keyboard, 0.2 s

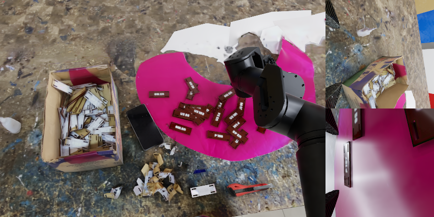R 460 747 342, 62 69 -36, 50 -1 86, 95. L -477 516 46, 18 59 79, 98 -2 -22, 95. Camera 757, 0 90 44, 100 0 0

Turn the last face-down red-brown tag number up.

R> r7 s1
